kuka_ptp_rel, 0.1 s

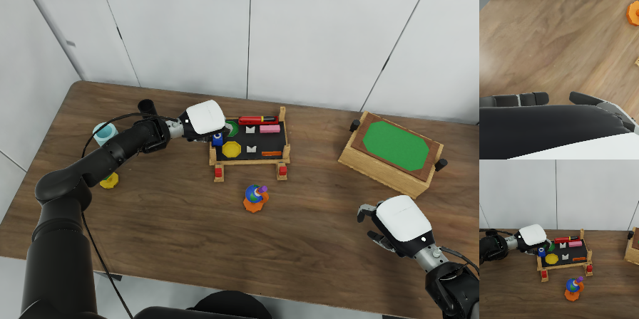R joints 13 -46 -8 -33 -37 -14 28, 307 -277 96, 3 36 -93, 74 62 26, 26, tips -55 131 169, -52 174 165, -39 119 98, -57 126 97, -77 128 95. L joints -52 38 -61 29 50 -22 10, 544 121 39, 4 -18 -98, 33 -93 18, 27, tips 56 130 170, 52 178 163, 41 124 102, 57 127 101, 77 129 98. Camera 37 -9 846, 48 6 -88, 13 -99 0

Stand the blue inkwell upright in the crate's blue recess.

R: GRIP(31.2)
L: PTP_REL {A1 -0.15, A2 0.02, A3 -0.11, A4 0.11, A5 -0.14, A6 -0.08, A7 0.08}
L: GRIP(0.0)
